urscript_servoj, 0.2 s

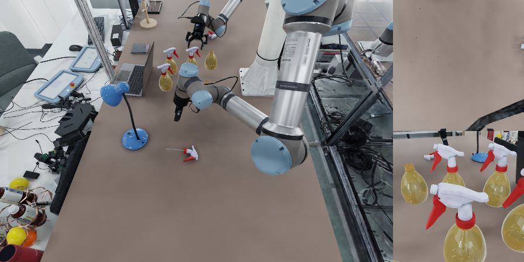R joints 36 -76 86 -1 113 13, 433 -186 125, 20 78 -59, 97 -25 0, 88. L joints -47 -99 -108 -108 -109 125, 502 401 126, 24 0 -97, 5 100 1, 49. Camera 368 1117 1009, 3 -58 -82, -100 -3 -1
servoj([0.6230, -1.3320, 1.4989, -0.0235, 1.9677, 0.2289]) # right
rq_move(0) # right
servoj([-0.8195, -1.7229, -1.8900, -1.8785, -1.9061, 2.1882]) # left
rq_move(112) # left

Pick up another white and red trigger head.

servoj([-0.8315, -1.4603, -1.9391, -2.1137, -1.8789, 2.1832]) # left
